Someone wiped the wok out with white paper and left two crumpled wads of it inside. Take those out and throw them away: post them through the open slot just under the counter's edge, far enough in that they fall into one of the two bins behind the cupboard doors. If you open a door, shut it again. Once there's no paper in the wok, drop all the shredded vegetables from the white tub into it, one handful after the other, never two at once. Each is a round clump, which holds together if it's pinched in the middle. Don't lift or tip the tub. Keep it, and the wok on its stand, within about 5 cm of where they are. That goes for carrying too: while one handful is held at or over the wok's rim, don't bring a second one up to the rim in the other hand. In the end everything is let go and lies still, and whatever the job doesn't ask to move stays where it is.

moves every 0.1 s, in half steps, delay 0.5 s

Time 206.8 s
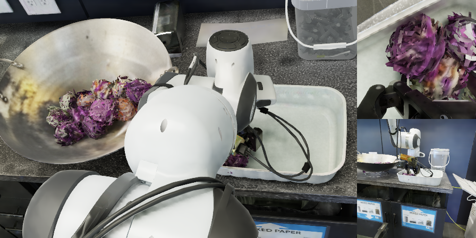C551 R489715392493600504424492564077e472592287

R499502498500500500460
R499502498500500500460
hold
hold
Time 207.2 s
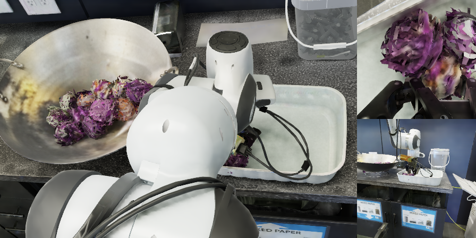C551 R488715394492600505423491563046e472592288

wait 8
R500476494
R500450489
R484404472
R471360451
R443332424499500498490
R420320399498502496490
R390330389
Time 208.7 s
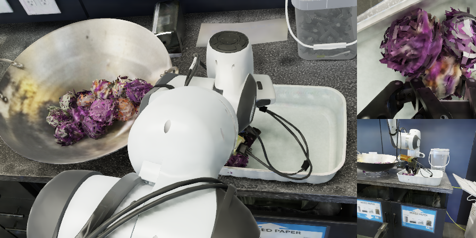C551 R488715394492600505423490563046e472592287

R372346388497506497490
R357368409497508497490
R347386433498508496490
R345410475498508496490
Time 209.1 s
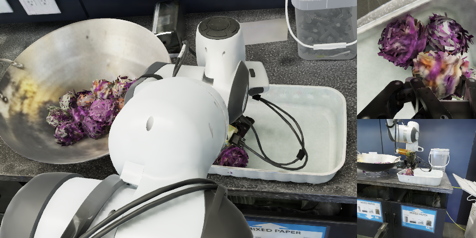C551 R484701394493599509422489561046e470584282

R347430511500508496490
R364458553500508496490
R382478587500508494490
R403508622498508494490
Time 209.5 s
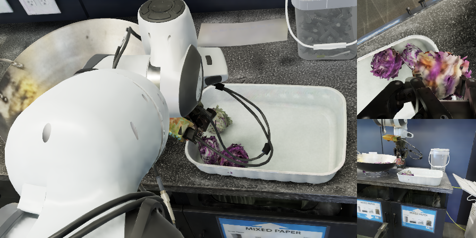C551 R465681386494599511421488560046e460568270

R417532646498508496490
R440566650497508497490
R456590646497508497490
R476592609494508496490
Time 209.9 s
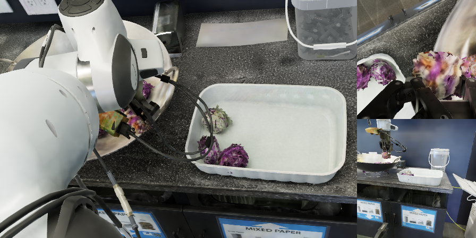C551 R439672389495599514421488560045e452566268

R489582578496508495490
R499544546496508495490
R504508526496506495490
R506480515498506494533
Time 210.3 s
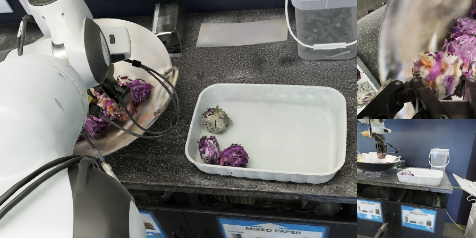C551 R425677406496599516421487560045e449577282

R505470507498506494533
R504472500498506494533
R503478497495504493525
R504482494495504493516
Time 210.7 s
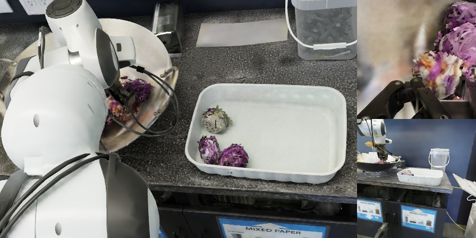C551 R422692417496599515422487561045e447593294

R504488494496504495506
R503494497
R505498496
R505500496
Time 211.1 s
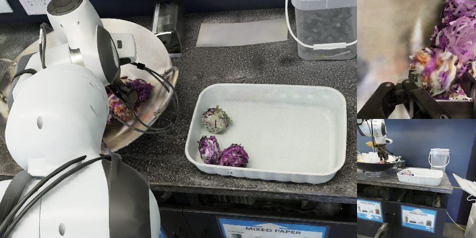C551 R422691419496599516422487561067e446595294

R503502497
hold
R498500496
R498500496
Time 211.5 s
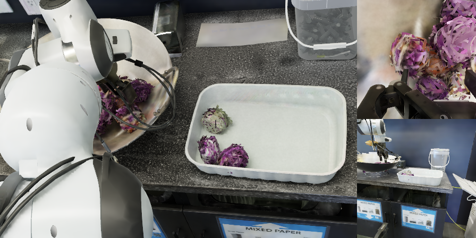C551 R422689419499599514423490563078e445595295

R498500496
R498500496
R498500496
R498500496
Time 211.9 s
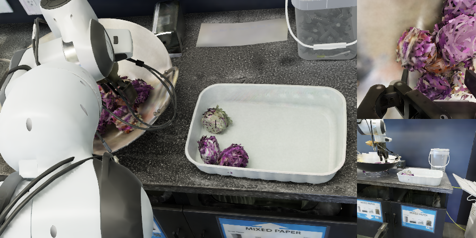C551 R423689419499599514423490563078e445595295

R498500496
R498500496
R498500496
hold
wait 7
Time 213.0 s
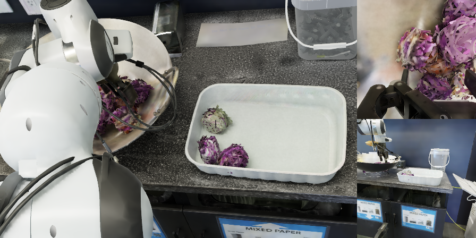C551 R423689419499599514423491563078e445595294

hold
R503474497
R505446491
R529414460498490501500
R550392428494478502500
R585398392488464503500
R611412368486454502500
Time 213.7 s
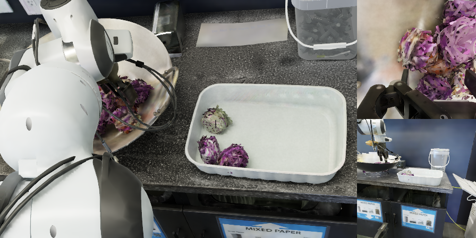C551 R423689418499599514423490563078e445594294

R632444362483446500500
R641470363481440501500
R647494378482436503500
R650508396483434505500
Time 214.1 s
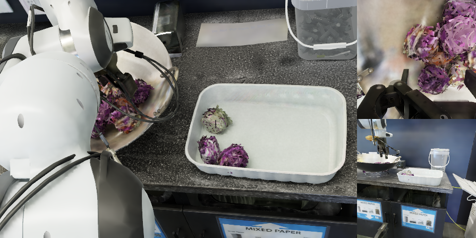C551 R426678415497599514420489559078e448587289

R654524422483438505500
R656536443483440507500
R650552471487448505500
R648568498489454505500
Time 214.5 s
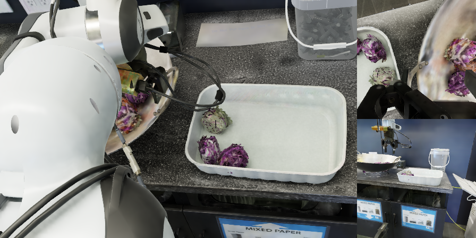C551 R447668397494600504408493538078e457574278

R616580520494468502500
R586586532496480502500
R551564535498488501500
R530538537501492497500
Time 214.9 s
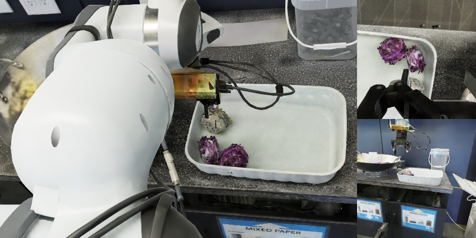C551 R471671382492599493401493510078e465572273

R520514537503494497500
R518502534503496497500
R515500533503496497500
R514502529503494497500
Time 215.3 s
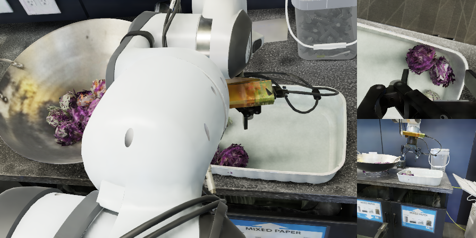C551 R487682379491599487401490496078e471577275

R512504525503496497500
R510504520
R510500513
R507496508
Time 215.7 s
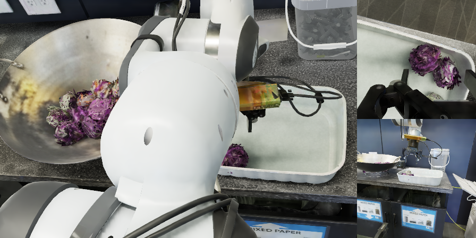C551 R489685380490599487401489495078e473580277

R505496502
R502496499
R500496496
R498498494
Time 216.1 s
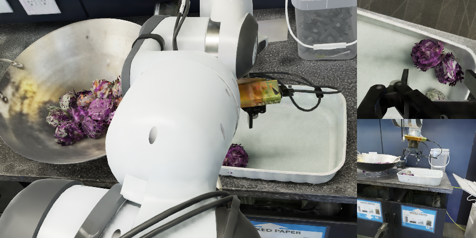C551 R490685383491599488401491493078e473581279

R498498494
R498498494
R500498496
R500498496
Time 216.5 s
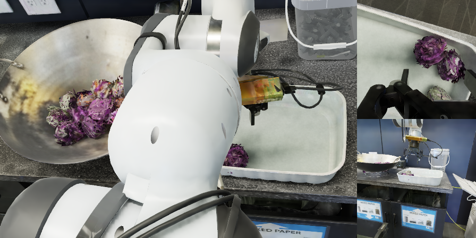C551 R491685384492599488401491493078e473582280

R500498496
R498498496
R498498496
R498498496
R498498496
R498498496
R498498496
R493532492499494498500
R488564487500488496500
R487604484501482493500
R487632488505478491500
R491634495505482496500
R493624499506488498500
R498604505506494500500
R500586511506498500500
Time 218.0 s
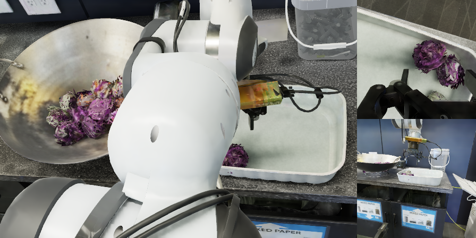C551 R490689382493599486401492491078e473583280

R502556514506498500500
R500536515506498500500
R498522516506498500500
R498516516
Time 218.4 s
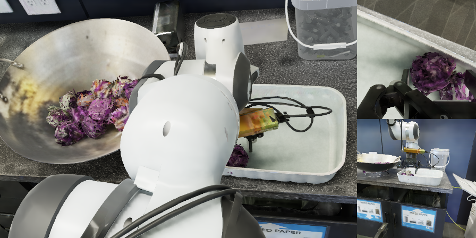C551 R488706378497599485402494483078e474586282

R498514516
R498514516
R499514513504500500460
R499512509502500499460
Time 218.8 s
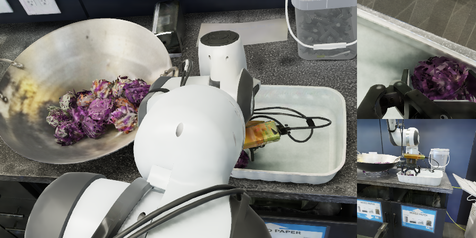C551 R488714378497599486402494482078e475589284

R500508506502500499460
R502502506500500500460
R502498504500502500460
R499500503500502500460
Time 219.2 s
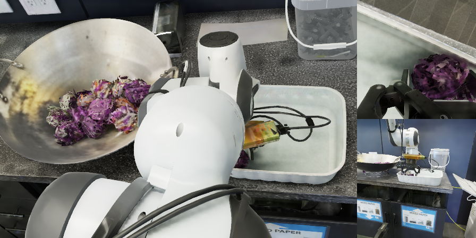C551 R488714379497599487402495482077e475589284

R499500503500502500460
R499500503500502500460
hold
hold
